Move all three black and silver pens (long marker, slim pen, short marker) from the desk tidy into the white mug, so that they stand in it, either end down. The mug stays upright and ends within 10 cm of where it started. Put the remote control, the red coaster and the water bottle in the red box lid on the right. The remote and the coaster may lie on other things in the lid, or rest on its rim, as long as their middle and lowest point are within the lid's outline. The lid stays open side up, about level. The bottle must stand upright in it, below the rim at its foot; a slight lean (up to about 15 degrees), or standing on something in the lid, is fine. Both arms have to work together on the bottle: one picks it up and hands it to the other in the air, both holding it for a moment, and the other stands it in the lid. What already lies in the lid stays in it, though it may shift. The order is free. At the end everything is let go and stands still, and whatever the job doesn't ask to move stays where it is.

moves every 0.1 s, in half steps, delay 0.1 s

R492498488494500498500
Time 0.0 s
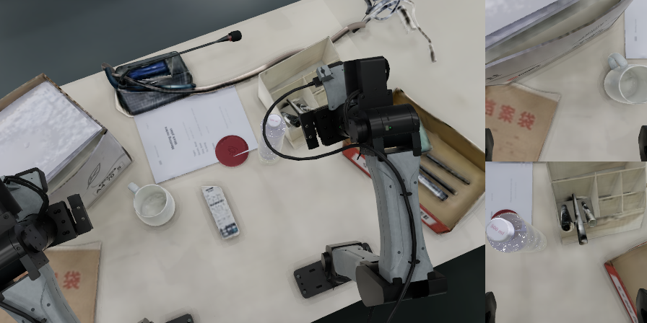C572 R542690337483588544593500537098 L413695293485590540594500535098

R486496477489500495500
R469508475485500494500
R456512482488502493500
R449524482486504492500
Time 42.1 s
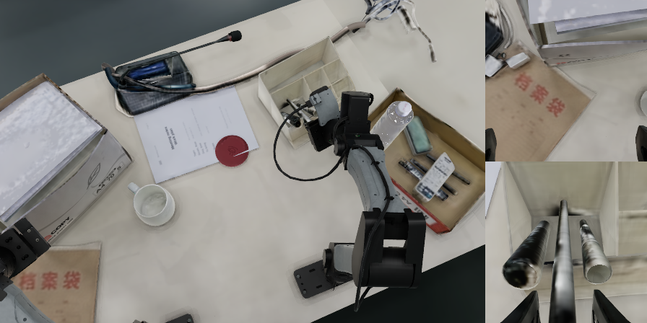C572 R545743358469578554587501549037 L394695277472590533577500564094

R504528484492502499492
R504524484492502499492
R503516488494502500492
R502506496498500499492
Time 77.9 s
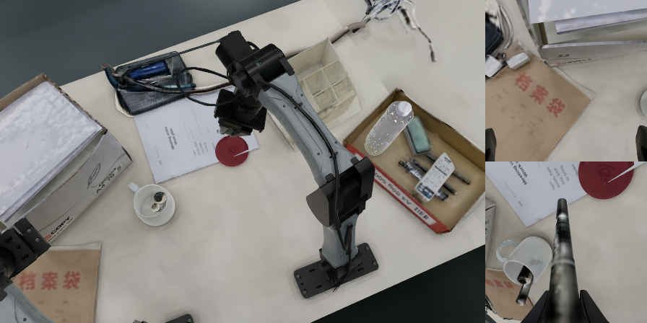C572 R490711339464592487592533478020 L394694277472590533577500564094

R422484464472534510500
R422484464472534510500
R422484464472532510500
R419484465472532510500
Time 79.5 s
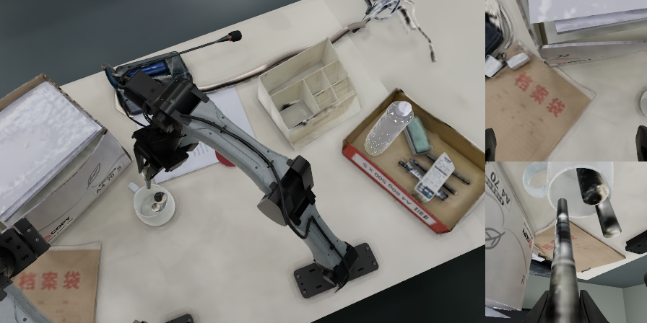C572 R449712317452579462570508429020 L394694277472590533577500564094

R487496490494504500500
R487496490494504500500
R487500490494502500500
R487502490494502500500
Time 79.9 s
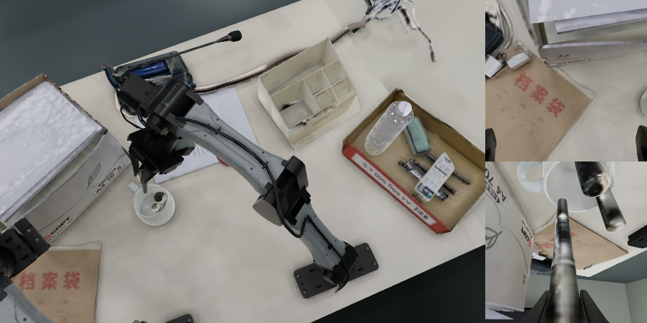C572 R447713316453578460569505427020 L394694277472590533577500564094

R490498494
R493494495
R496490498
R498490499
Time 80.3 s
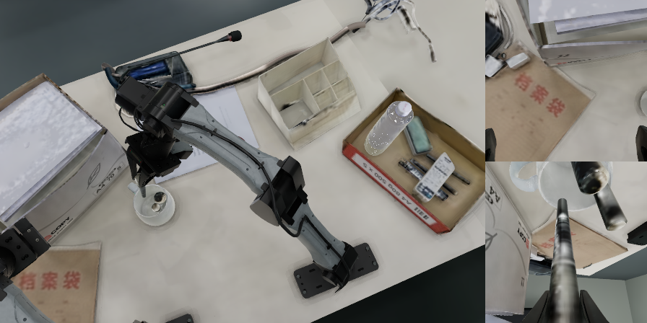C572 R446714314453578458568502427020 L394694277472590533577500564094

R498490499
R498490499
R497490501
R500494500
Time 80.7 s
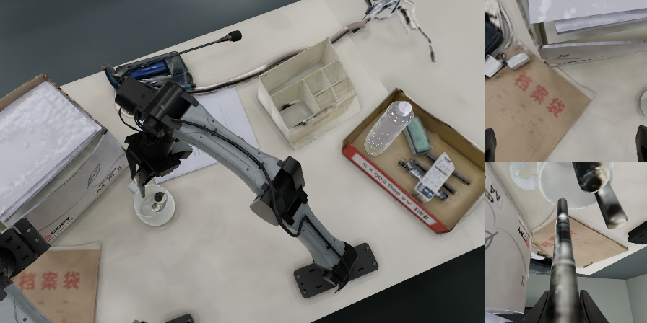C572 R446713314453578458568502427020 L394694277472590533577500564094

hold
hold
hold
R501514498499502497500
R500528496500502496500
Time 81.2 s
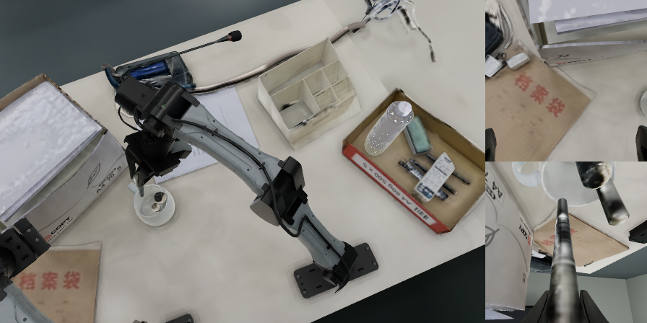C572 R446713315452577459568503427020 L394694277472590533577500564094

R499546493
R500546489
R503542488
R505534489
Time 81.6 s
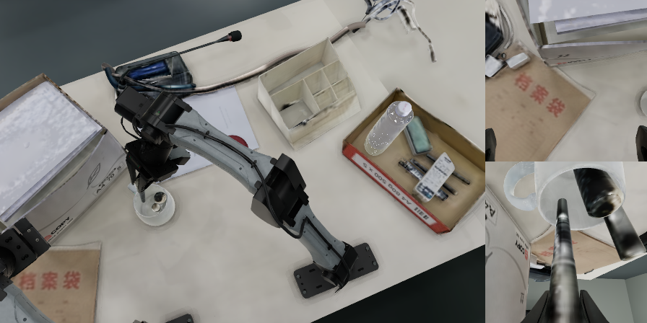C572 R444724314454578457568499427020 L394694277472590533577500564094

R506520491
R505516493
R504512495
R505510498
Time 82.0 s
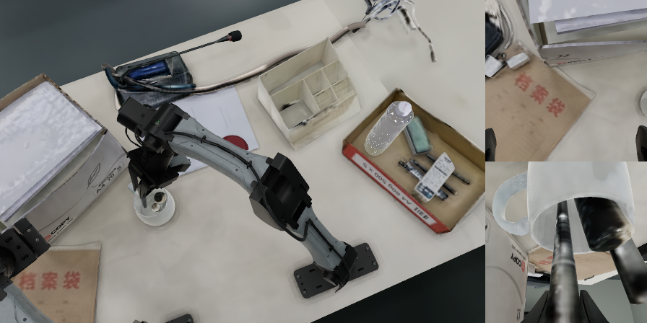C572 R443731313454578457568499427020 L394694277472590533577500564094

R505504498
R505500498
R505498498
R505500498
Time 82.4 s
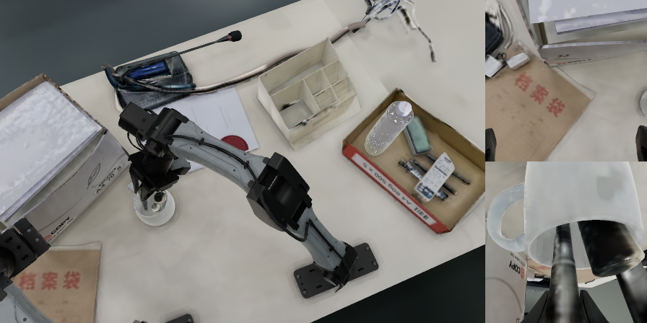C572 R442735312455578456568499427020 L394694277472590533577500564094

R504498500
R504498500
R506492500
R506488500
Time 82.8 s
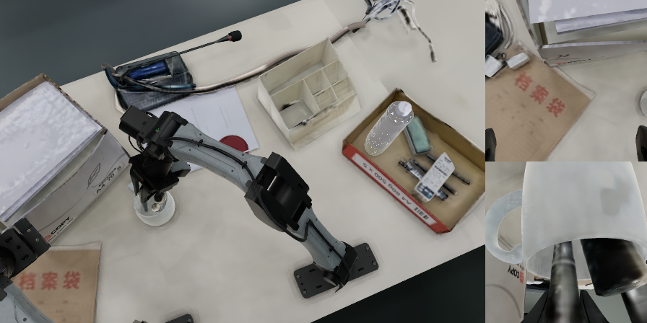C572 R442738312454578456568499427020 L394694277472590533577500564094

R506484500
R506484500506502502500
R506484500506502502500
R506484502506502502500
R505484504506500502500
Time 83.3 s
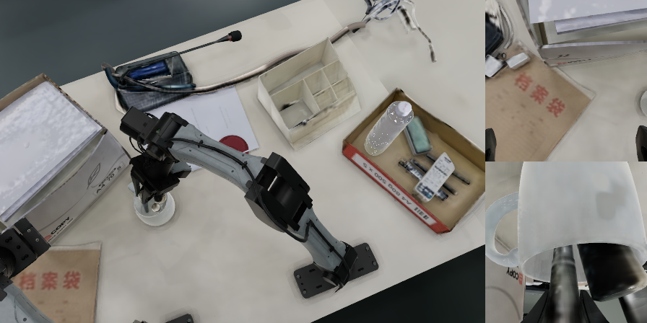C572 R442738311454578457568499426020 L394694277472590533577500564094

R503490503
hold
R502504501
R502504501
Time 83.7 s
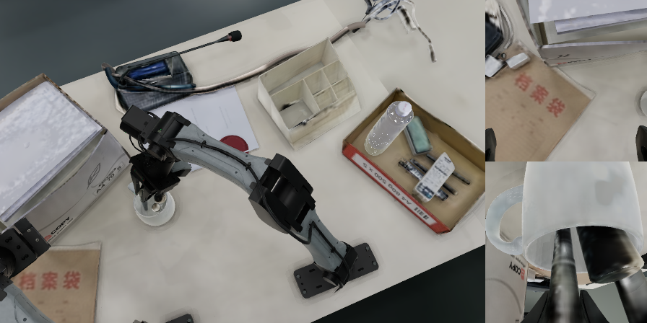C572 R443736312453578458567501426020 L394694277472590533577500564094

hold
hold
hold
R500500500500500500514
R500500500500500500514
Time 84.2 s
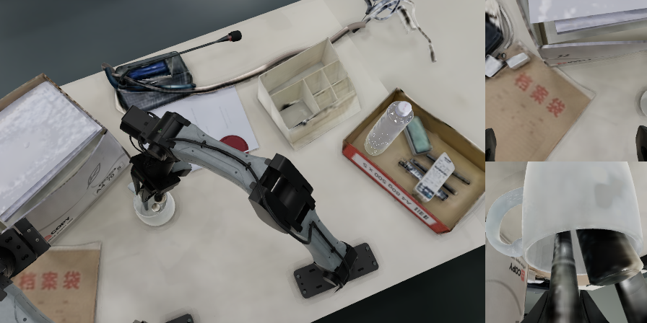C572 R443736312454578458567501426023 L394694277472590533577500564094

R500500500500500500508
hold
hold
hold
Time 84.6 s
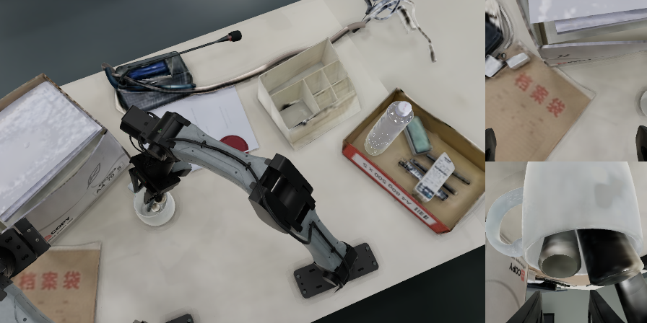C572 R443736312454578458567501426033 L394694277472590533577500564094

R512480507504496500500
R526462517506490500500
R537456532516480502500
R535454551526470511500
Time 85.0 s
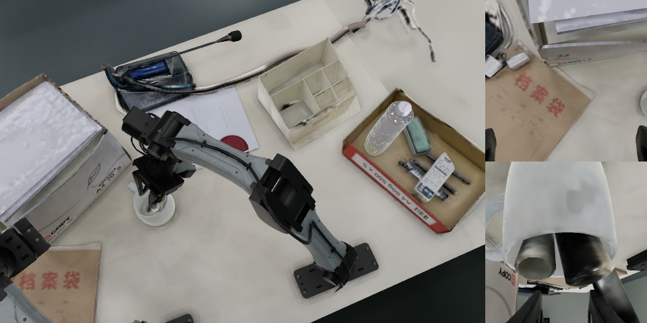C572 R446735310459580456570497429033 L394694277472590533577500564094

R541474564532462511500
R544490567534456512500
R542506567536452508500
R545518566533450505500
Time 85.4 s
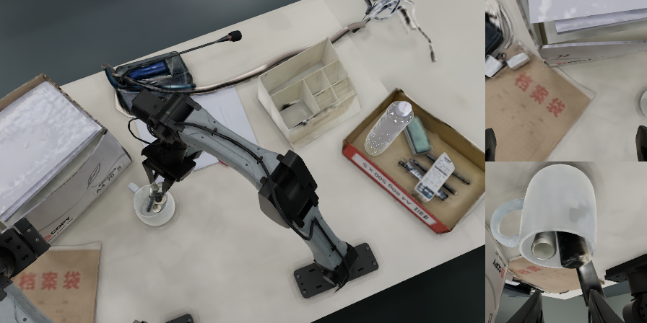C572 R454729317464584459581507442033 L394694277472590533577500564094

R542528567532448502516
R543540569529448499516
R546548568527448496521
R547548566527448496513
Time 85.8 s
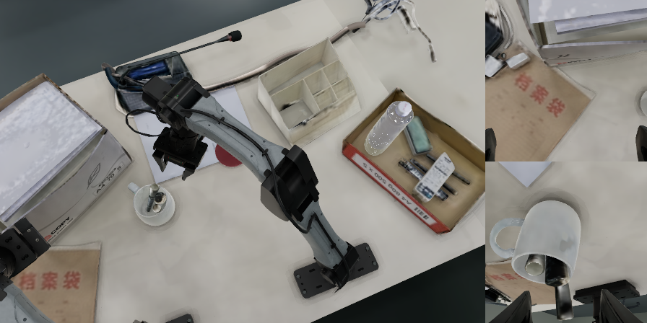C572 R462730324472589463593515465052 L394694277472590533577500564094

R549548565528448494519
R550548563526448493514
R555552561525448491520
R558558558523448490513
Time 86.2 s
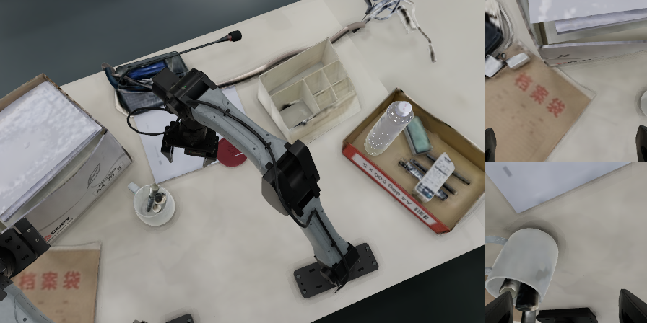C572 R469733332480593470598518492078 L394694277472590533577500564094

R564564554522448487517
R563558553522448489511
R563546553523448490506
R563536553526448493500
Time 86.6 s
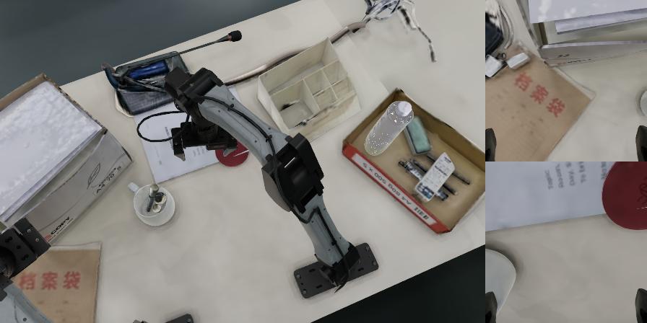C572 R477742338491597476597513518097 L394694277472590533577500564094

R561528551526448493500
R561522546526448495500
R546514536519462495500
R540516529515468495500
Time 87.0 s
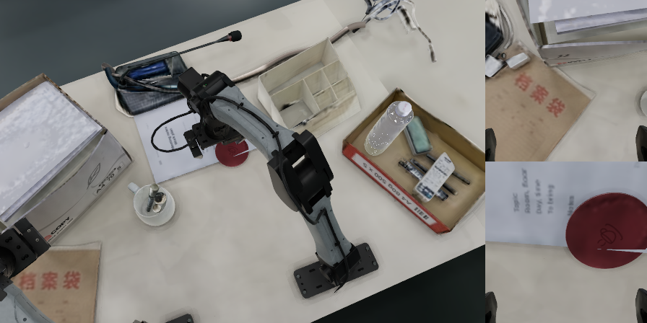C572 R485747344497599487590509543097 L394694277472590533577500564094

R534520527515472495500
R533522524512474496500
R532516522510478496500
R525514519508484497500
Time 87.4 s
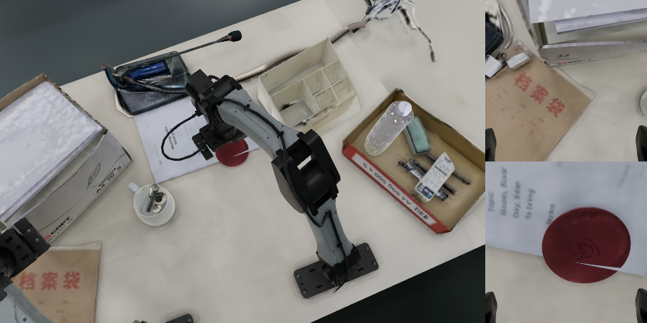C572 R489751347499600493583505556097 L394694277472590533577500564094

R517514516506490496500
R514514514505494498500
R512516513
R513518512503498499500
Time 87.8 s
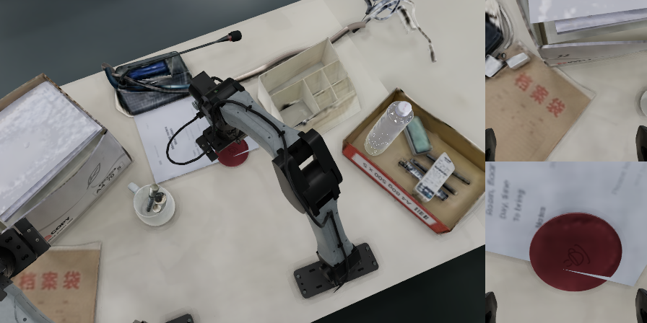C572 R491754348500600496579503562097 L394694277472590533577500564094

R513514512
R513510510
R511504509
R509502510
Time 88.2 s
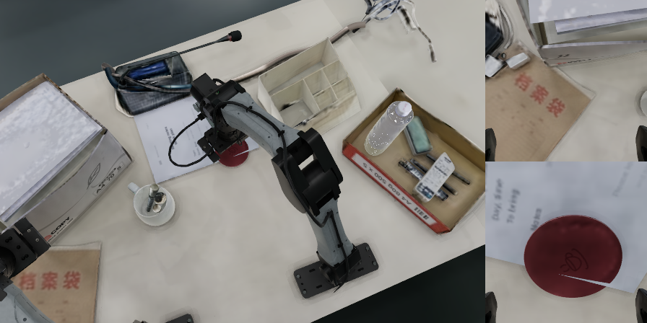C572 R492756348500600496578503563097 L394694277472590533577500564094

R509500510
R507500509
R507500509
R504500506
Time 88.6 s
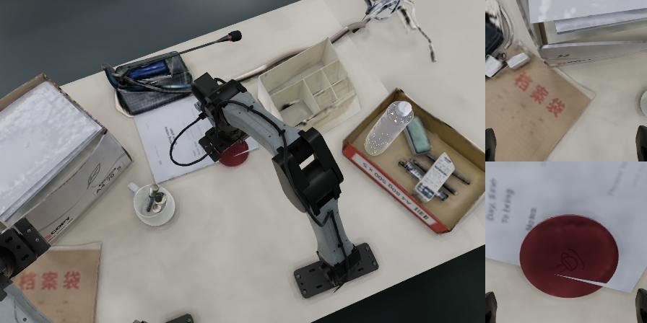C572 R492756349500600496578502562097 L394694277472590533577500564094

hold
hold
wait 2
R497514501
R497528501
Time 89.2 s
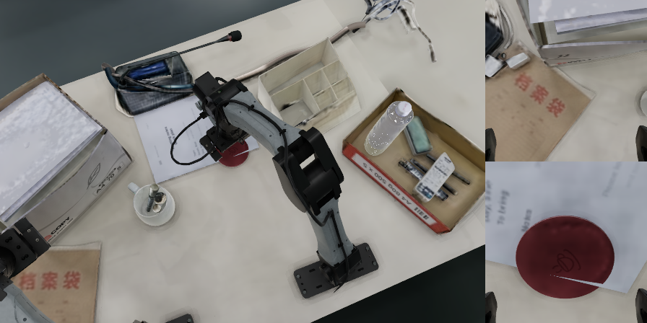C572 R493756349500600497578502562097 L394694277472590533577500564094

R499540497
R503544493
R504544491495498496500
R504544491494498493500
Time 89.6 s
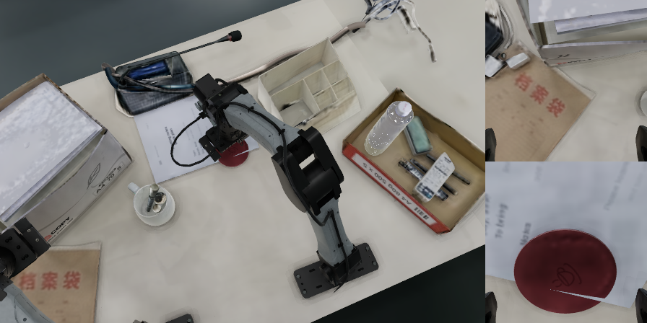C572 R492758350498600500578502562097 L394694277472590533577500564094

R505538489494498493500
R504540491494500493500
R505546489491500494500
R505548489491500494500
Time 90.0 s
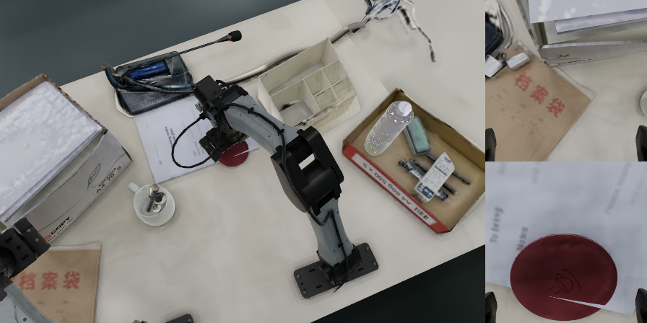C572 R492760351498600501578501562097 L394694277472590533577500564094

R505552487491500494500
R506548485490500494500
R506542485490500492500
R503536486490500494500
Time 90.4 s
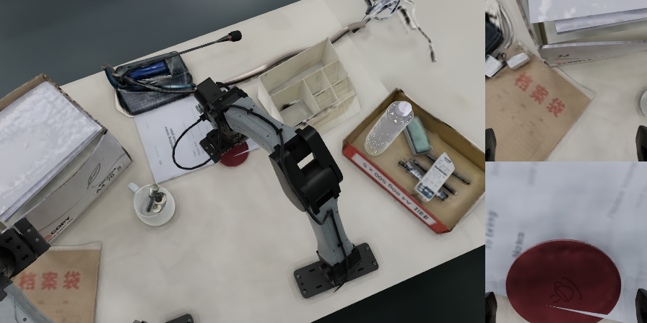C572 R492762351498600501578501562097 L394694277472590533577500564094

R503534486491500494500
R503532488491500494500
R503532486491500494500
R505526489493500495500
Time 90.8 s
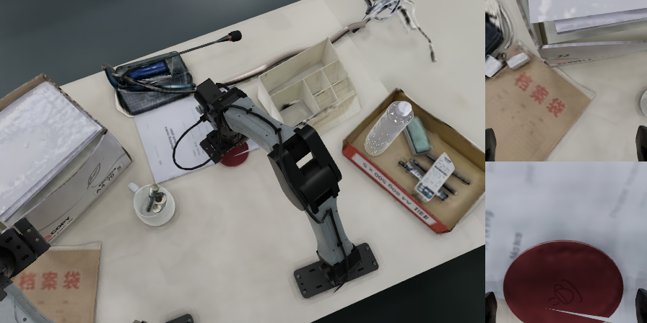C572 R492764350499600500578501562097 L394694277472590533577500564094

R503514493
R502506496
hold
hold
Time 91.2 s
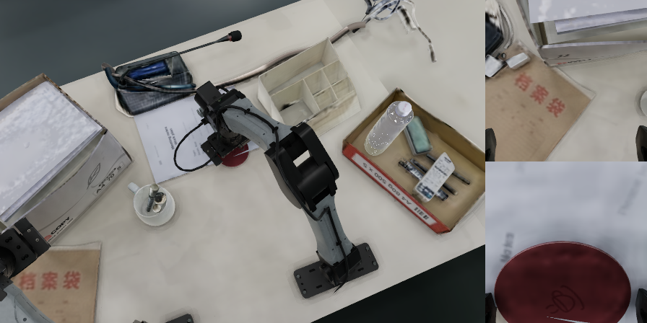C572 R493766350500600498578501562097 L394694277472590533577500564094

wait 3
R498502499
R498504499
hold
hold
R500504500500500500495
R500504500500500500495
R498504499498500499492
R501504498498500499492
R500502500498500499492
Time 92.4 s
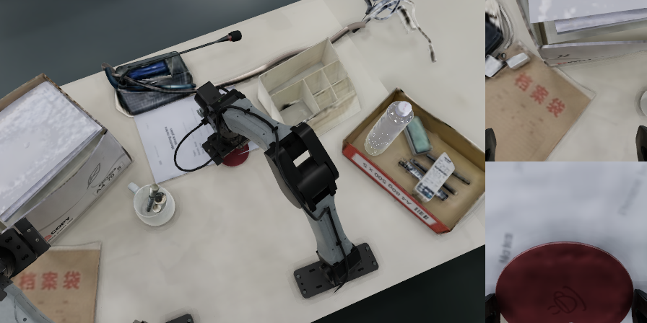C572 R493767350500600498578501562091 L394694277472590533577500564094

R500502500498500499495
R500502500500500500495
R500502500500500500506
hold
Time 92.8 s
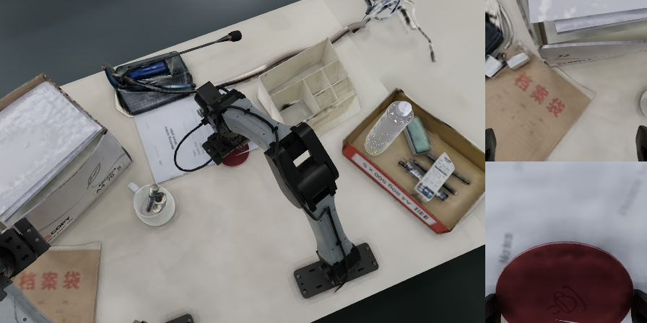C572 R493767350501600498578501562091 L394694277472590533577500564094

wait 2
R500474500
R499444502
R522424498506508502500
R535410503518516509500
R555404497524524514500
R569402494527530513500
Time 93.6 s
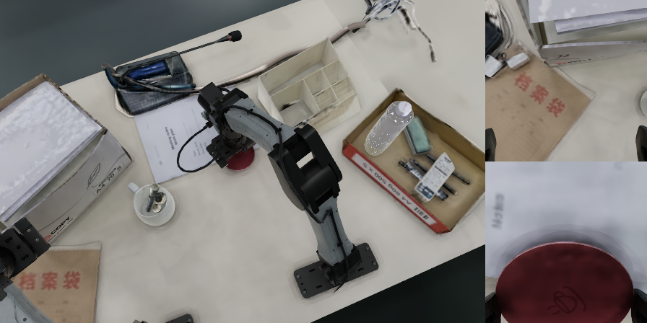C572 R498763346503600494580501560091 L394694277472590533577500564094

R549424502523522512500
R553438498522522509500
R561444492522524509500
R552446493519520506500
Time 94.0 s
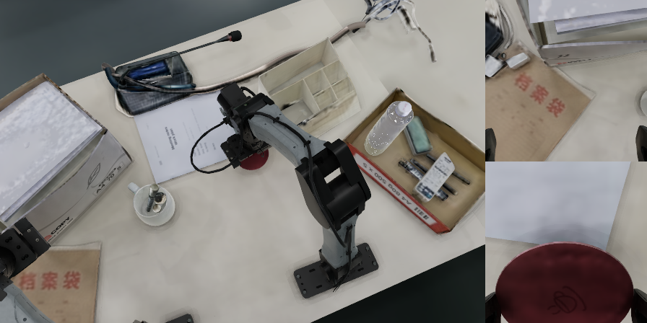C572 R507756343499600501587500550091 L394694277472590533577500564094

R554438500523522507500
R562442497525524508500
R579442487525530508500
R582438488527532509500
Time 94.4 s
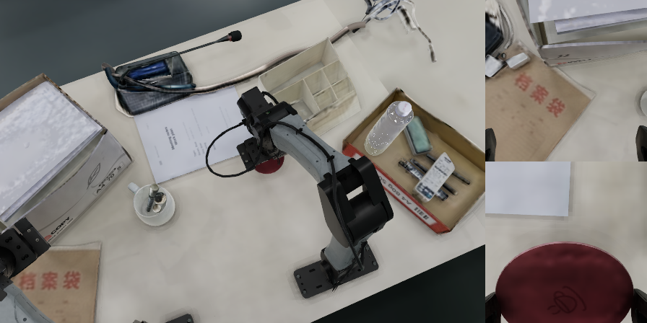C572 R517752340498600507592499539091 L394694277472590533577500564094

R582440488527532509500
R583444486525532508500
R583448486523532507500
R581450485523530507500
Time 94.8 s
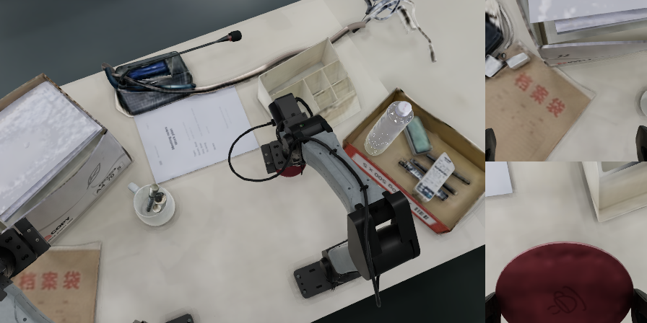C572 R530746336496599516597500523091 L394694277472590533577500564094

R583456482522530505500
R583458477522530505500
R583460475519530506500
R583462475517528505500
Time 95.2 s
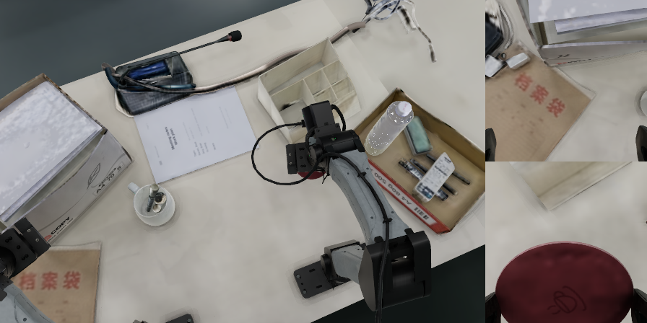C572 R544742333497597524600501505091 L394694277472590533577500564094

R579466476515526506500
R574468476515524506500
R573470475514522508500
R570472477514520508500
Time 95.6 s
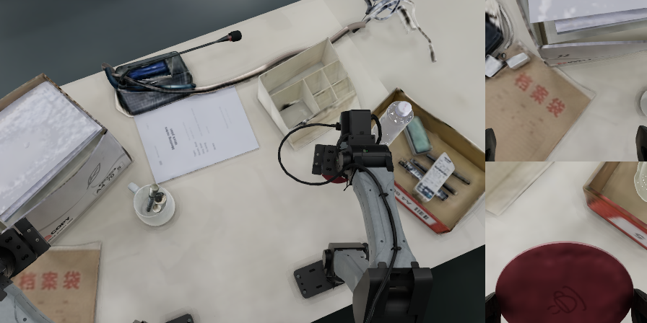C572 R558739330501596528599503485091 L394694277472590533577500564094

R569476478512520507500
R567478479510518506500
R568478480509518506500
R569476485509518506500
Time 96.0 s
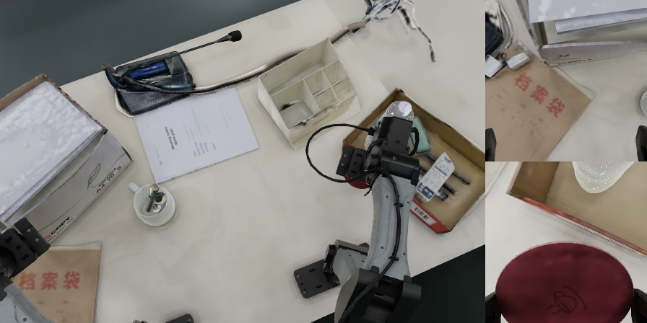C572 R572738326503596529594507467091 L394694277472590533577500564094

R569476494509518504500
R573472501509518504500
R578468510508516501500
R581468513506516500500
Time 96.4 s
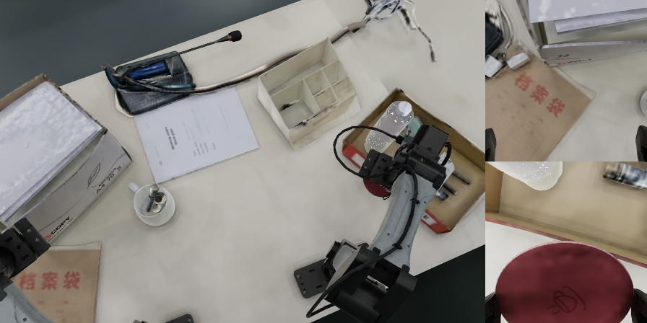C572 R585740322502597525587510452091 L394694277472590533577500564094

R582472516502516501500
R582474516500518500500
R585478519496518498500
R586480517494518498500
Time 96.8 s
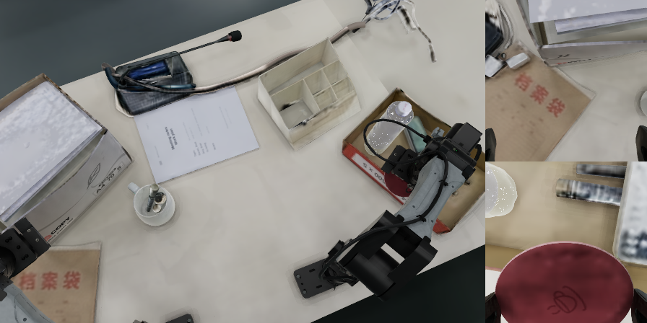C572 R597741323500598519580511441091 L394694277472590533577500564094

R589484519491520496500
R591486520486522497500
R591490520484522496500
R589492519485522494500
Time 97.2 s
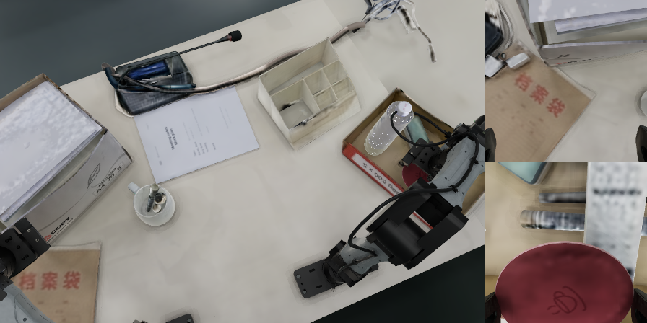C572 R610745326495599509573509433091 L394694277472590533577500564094

R568484513490516492500
R555488509496514490500
R546490508497512490500
R546494510497510490500
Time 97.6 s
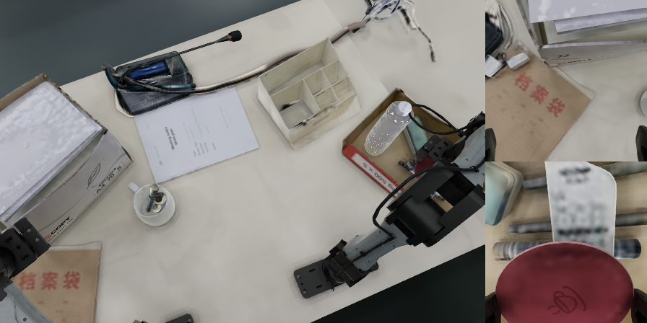C572 R618749328493600500568505427091 L394694277472590533577500564094

R541492510497508490500
R533488509502506490500
R527484507505504489500
R524484505505504487500
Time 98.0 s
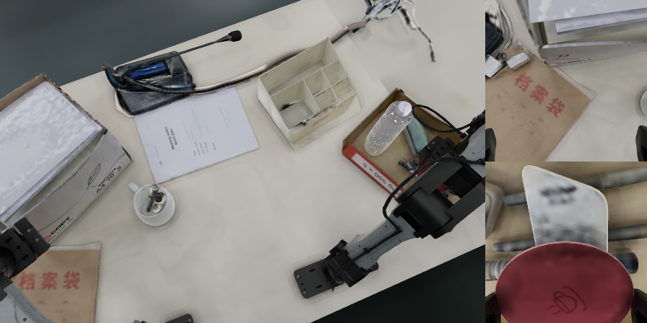C572 R621753329492600496566503425091 L394694277472590533577500564094

R522488505505504487500
R516492502504504491500
R510498497502502494500
R509498495
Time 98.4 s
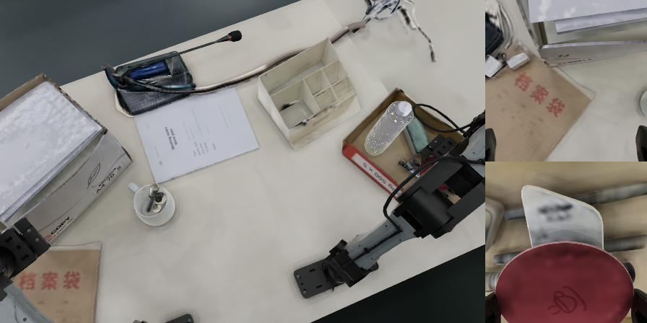C572 R623754330495600498565502424091 L394694277472590533577500564094

R507492494
R509488495502502494500
R508486497502502494500
R508486497502502494500
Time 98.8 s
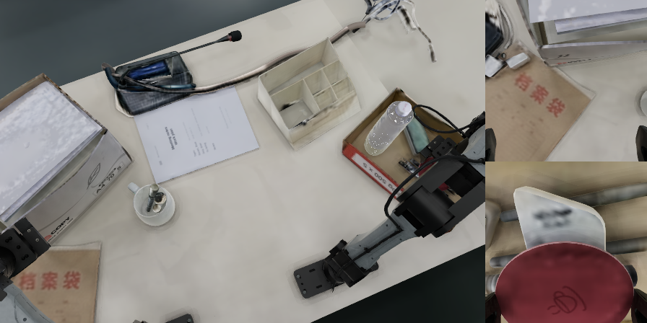C572 R623755330494600498565502424091 L394694277472590533577500564094

R508486497502502494500
R508486497502502494500
R506488496502500494500
R503486499
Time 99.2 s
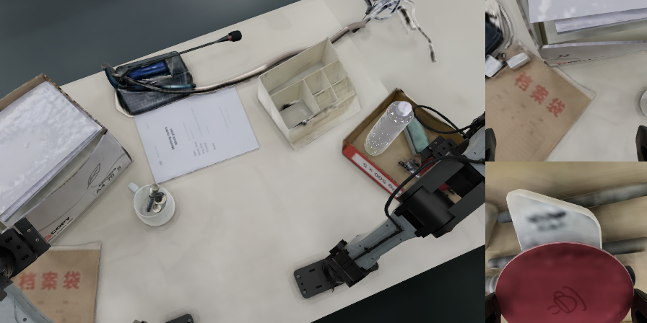C572 R623755329494600498565502424091 L394694277472590533577500564094

R503486499
R502486501
R502490501
R501494503
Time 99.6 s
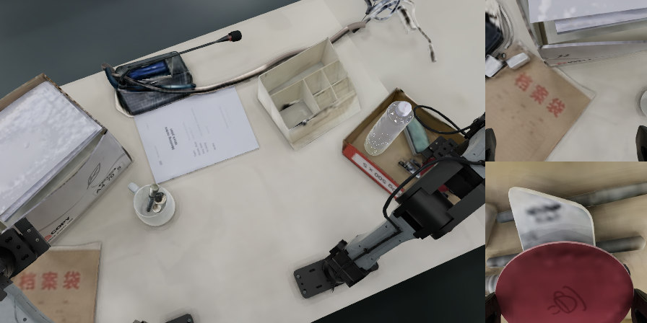C572 R623754329496600499565501424091 L394694277472590533577500564094

hold
hold
hold
R500498500500500500514
R500498500500500500508
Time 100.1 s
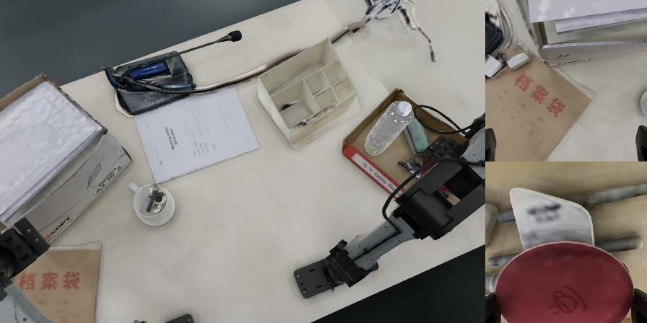C572 R623753329497600499565501424092 L394694277472590533577500564094

R499498502500500500505
hold
hold
hold
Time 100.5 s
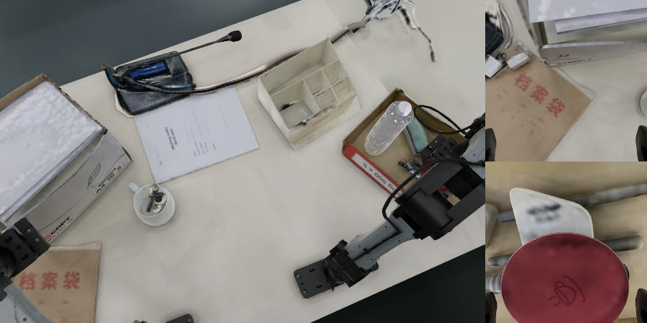C572 R623753329497600499565501424097 L394694277472590533577500564094

R500476500
R502454501
R506422507
R516400515506500491500
R516400515507500492500
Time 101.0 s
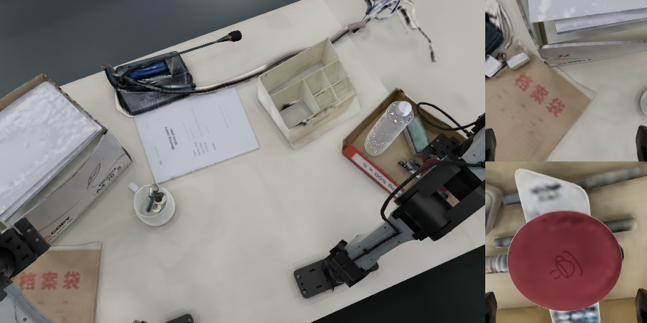C572 R622747328494600496565501424097 L394694277472590533577500564094

R514412512505500493500
R511446509504500495500
R511474511504500495500
R506492507
